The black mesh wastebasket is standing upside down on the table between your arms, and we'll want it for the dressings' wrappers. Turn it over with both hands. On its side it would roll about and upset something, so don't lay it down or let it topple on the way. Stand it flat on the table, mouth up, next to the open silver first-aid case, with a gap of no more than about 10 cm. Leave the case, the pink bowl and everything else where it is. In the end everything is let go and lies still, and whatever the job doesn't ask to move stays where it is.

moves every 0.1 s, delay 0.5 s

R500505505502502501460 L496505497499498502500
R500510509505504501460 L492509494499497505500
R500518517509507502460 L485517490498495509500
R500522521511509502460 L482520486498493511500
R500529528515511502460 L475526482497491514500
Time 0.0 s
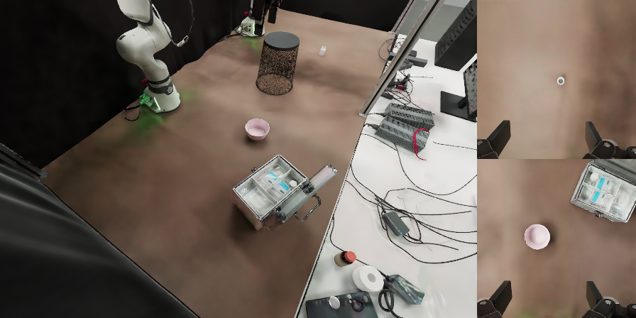C556 R518567403495600500454498411088e423529459 L659573623504600499454502411088e558527686

R500533533517514503460 L471530479496489517500
R500536534518515503460 L470533478495489518500
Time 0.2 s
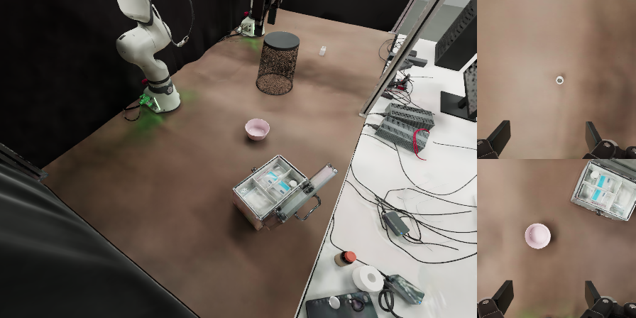C556 R517568404494600502452499412080e423529459 L658574622502600499455500411088e559527686

R501535534517514503465 L472533479495489517500
R501534535517514502474 L471531479496489517500
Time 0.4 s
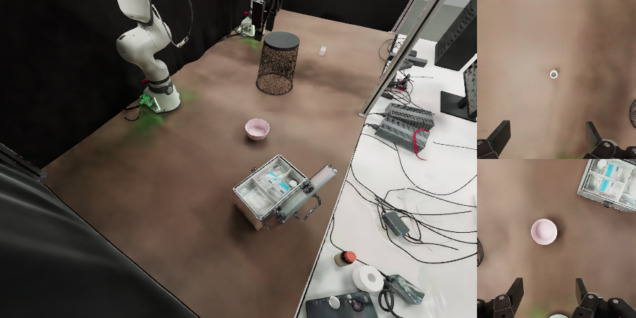C556 R517572407493599509447504415060e423530459 L654578620495600498459496409088e560528686

R500534535517514503484 L470531478496489517500
R501534534518515503494 L471532477496488518500
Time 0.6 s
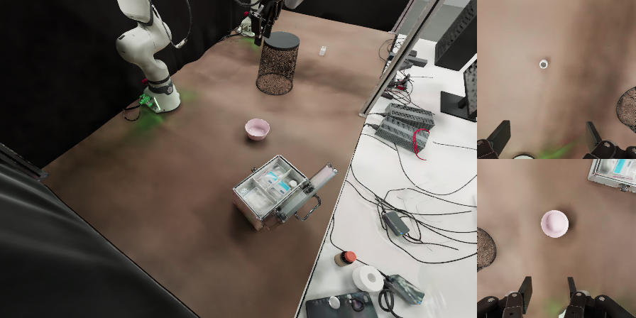C556 R517578413492598521440512421040e423530459 L649584616485599495466490406088e562529685

R502534534518515503500 L471532477496488517500
R503535534517515502500 L471531478495489517500
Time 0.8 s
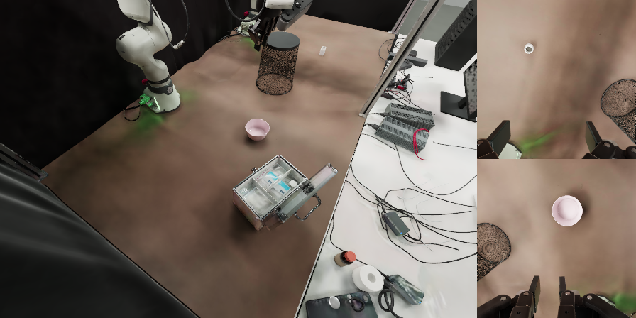C556 R517586420492594534431519430020e422529458 L643591612472596490476483404088e564529684

R503534534517514503500 L471531477495489517500
R503533535517515503500 L472532477496488517500
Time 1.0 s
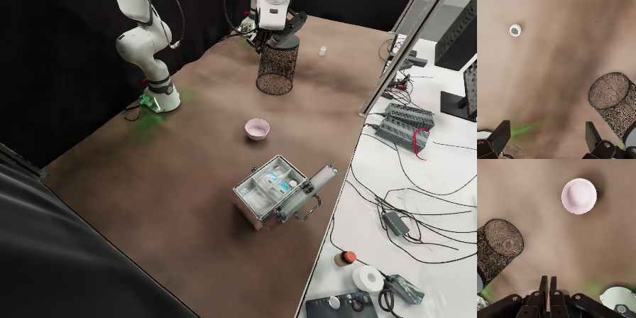C556 R517593428494589546424526440003e422529458 L636597607462591485486478403088e565530684

R504534534517515503500 L472532477496488517500
R504535533517515502500 L471530476495489517500
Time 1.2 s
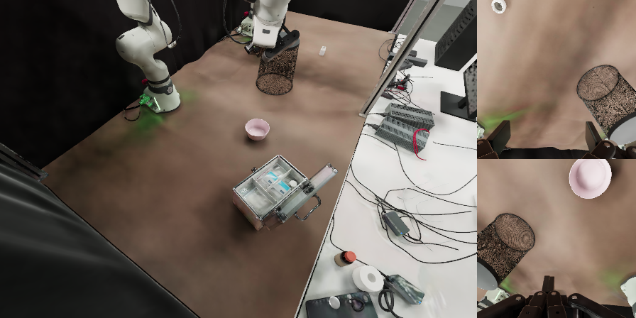C556 R518600435497582558417530453000e421529459 L630604603451585478498474403088e567531683

R505533534517514503500 L472530476495488517500
R507533534517514503500 L473531476496488517500
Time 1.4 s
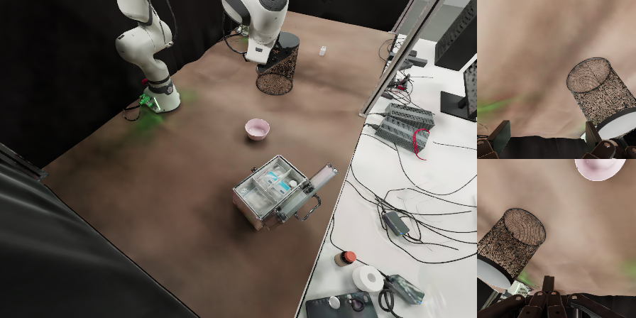C556 R518607442502574568412533466000e420529458 L624611598443577472509472405088e568531683

R507534534517515503500 L472531476496489517500
R508534534517515502500 L472530475496489517500
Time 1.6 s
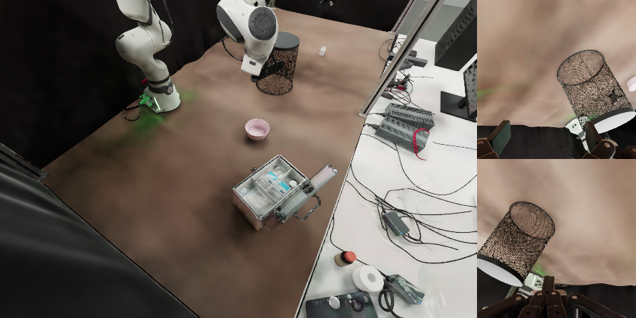C556 R519614449507565576408534480000e420529458 L618618593436568464521471407088e570532682

R508534534517515502500 L473530474495488517500
R510531532516514503500 L475529475495489516500
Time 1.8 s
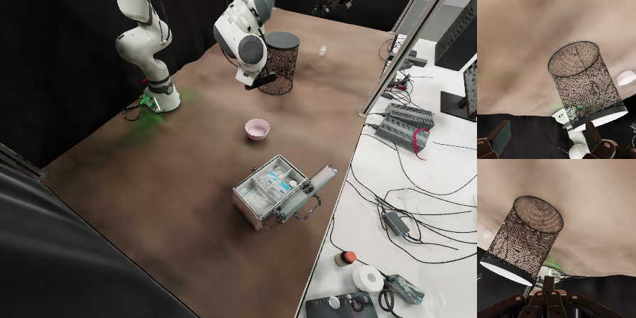C556 R519621456514555582406533494000e421529458 L612624589431559457532472410088e572533681

R509530529515513503500 L476527477496490514500
R510524526513511502500 L480523478497491513500
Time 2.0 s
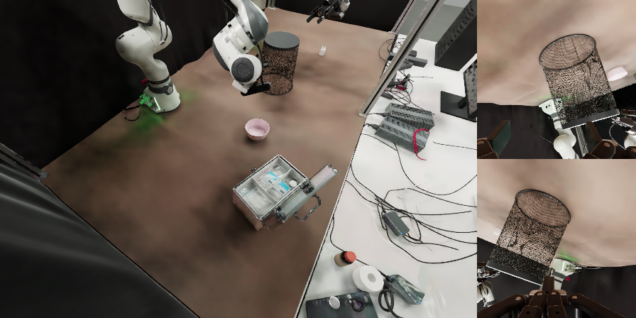C556 R520628463522544587405530508000e423530457 L606630584428548450543474414088e574535679

R510523524512511502500 L481520480497491512500
R510520522511510502500 L484518482497492511500
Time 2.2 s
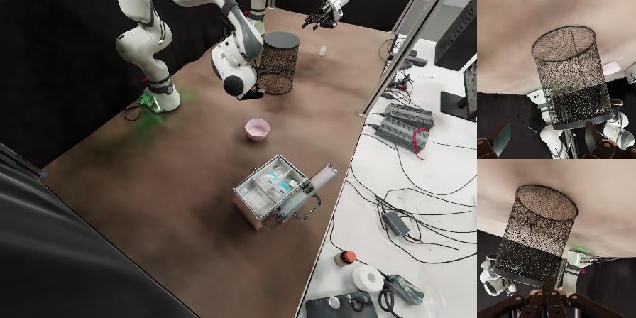C556 R521635470530534589406526522000e426531456 L601637579427537442553478418088e578538678

R509519520510509502500 L485517483497493510500
R509515516509507501500 L487514484498494508500
